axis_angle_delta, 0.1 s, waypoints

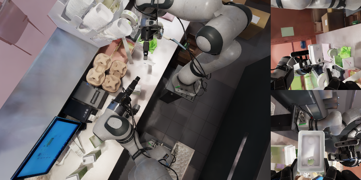R 297 -218 334, -40 88 -26, -5 26 96, 53. L 274 -61 388, -7 -95 -29, 13 28 -95, 66. Camera 185 125 1210, 8 -16 -98, -88 -47 0

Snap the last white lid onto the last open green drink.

right position: 0.6 1.8 3.7; rotation: 0.99 -0.07 -0.12 9.3; gripper: 1.3
left position: 0.7 -2.1 0.6; rotation: -0.90 0.16 0.40 6.1; gripper: 6.7
